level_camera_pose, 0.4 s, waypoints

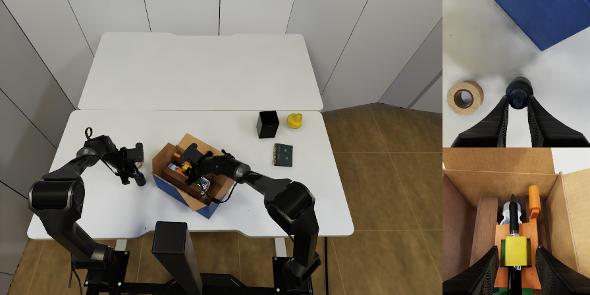R -92 877 471, -55 76 34, 53 0 85, 37. L -300 916 471, 25 96 8, 23 2 -97, 19. Camera 997, 2 84 54, 100 -3 0
R477719368445576534553500585037 L425729368525596508523502403019

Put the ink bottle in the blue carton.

R481693367444576534553501585042 L432705368528593524519519404000
